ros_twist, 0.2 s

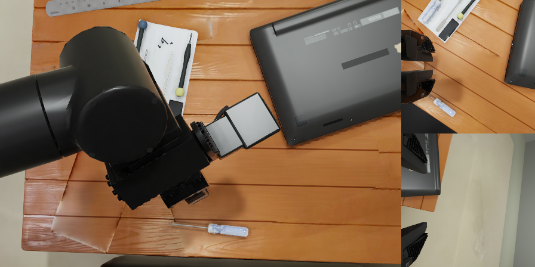R 493 -345 183, 81 20 -56, 25 -97 3, 82. L 304 74 78, 0 -1 -100, -86 -51 1, 15. Camera 284 -1 836, 10 7 -99, 2 -100 -7

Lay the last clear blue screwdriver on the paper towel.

right_twist: {linear: {x: 0.000, y: 0.000, z: 0.000}, angular: {x: 0.00, y: 0.00, z: 0.00}}
right_gripper: {position: 0.082}
left_twist: {linear: {x: -0.150, y: -0.067, z: 0.008}, angular: {x: 0.03, y: 0.01, z: -1.23}}
left_gripper: {position: 0.015}
